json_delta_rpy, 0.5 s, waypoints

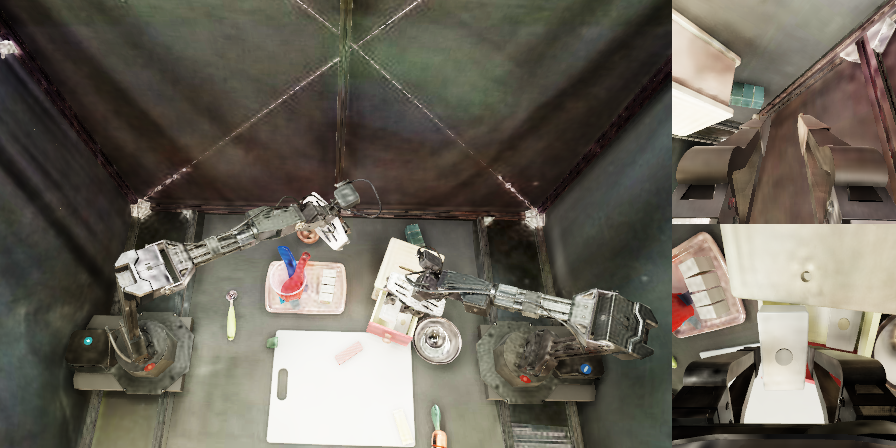R 113 -143 133, 6 38 -92, -33 -87 -37, 39. L 309 -13 174, 33 -52 -79, 84 54 0, 20. Camera -219 11 1253, 44 0 -90, 2 -100 2

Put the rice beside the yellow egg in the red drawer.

{"right": {"position": {"x": -3.9, "y": 0.4, "z": -1.9}, "rotation": {"roll": -1.7, "pitch": -3.2, "yaw": -0.2}, "grip": 0.47}, "left": {"position": {"x": 0.1, "y": -0.3, "z": 0.1}, "grip": 0.36}}
